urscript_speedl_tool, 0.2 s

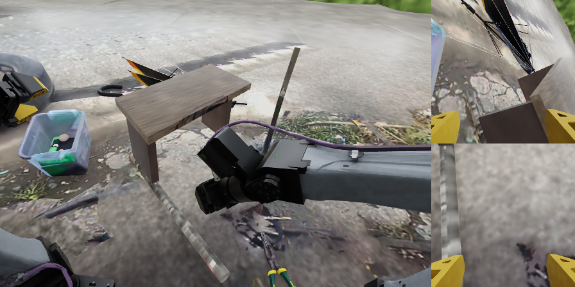R 21 414 308, -29 81 51, 87 -1 50, 60. L -422 263 454, 28 37 89, 67 -73 10, 62. Camera 556, 3 65 76, 100 -4 0

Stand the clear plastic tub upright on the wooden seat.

speedl(in_tool([-0.019, 0.095, -0.073, -0.11, -0.03, 0.12]), a=5) # right
rq_move(89) # right
speedl(in_tool([0.086, -0.053, -0.012, 0.35, 0.09, 0.31]), a=5) # left
rq_move(89) # left
